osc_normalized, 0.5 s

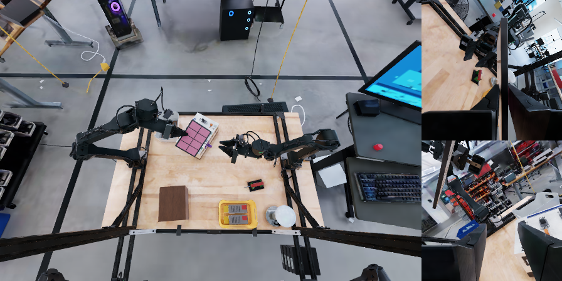R 36 -33 244, 24 97 -2, 85 -22 -48, 33. L 34 130 375, -15 -93 -34, -60 -19 78, 6. Camera -296 20 1054, 40 0 -91, 1 -100 0

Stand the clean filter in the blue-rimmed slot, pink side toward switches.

[0.095, -0.139, -0.263, -0.271, -0.288, -0.176, 0.15, 0.000, 0.000, 0.000, 0.000, 0.000, 0.000, 1.00]
